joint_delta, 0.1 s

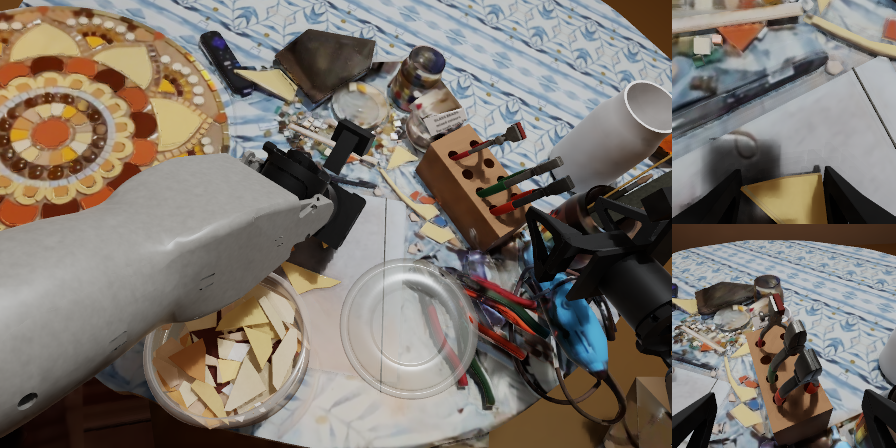R joints 32 -3 -2 126 -5 -27 0, 437 -238 182, 92 1 -38, 0 -100 -4, 89. L joints 51 35 -91 -87 76 34 -12, 547 -17 25, 27 -44 -86, -71 -69 12, 50. Camera 278 165 629, 36 -28 -89, -23 -95 20

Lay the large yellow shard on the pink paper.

R500500500500500500500499 L498498500500500499498514
